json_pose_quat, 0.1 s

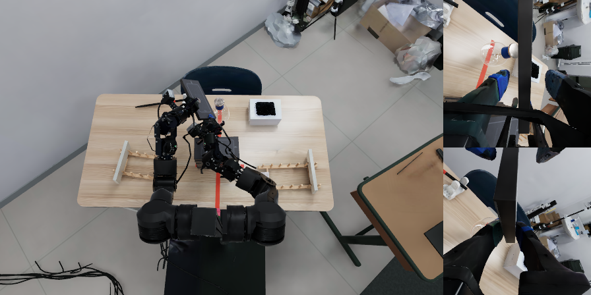R 427 34 260, 97 12 -22, 25 -65 72, 13. L 464 89 303, 72 -40 -57, 22 -65 73, 45. Camera -37 -37 1210, 33 1 -94, 1 -100 -1
{"right": {"position": [0.427, 0.034, 0.260], "rotation": [0.216, 0.696, 0.357, 0.584], "gripper": 0.013}, "left": {"position": [0.464, 0.089, 0.303], "rotation": [0.332, 0.849, 0.258, 0.321], "gripper": 0.045}}

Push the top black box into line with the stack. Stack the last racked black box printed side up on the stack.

{"right": {"gripper": 0.000}, "left": {"position": [0.459, 0.098, 0.312], "rotation": [0.327, 0.849, 0.260, 0.323]}}
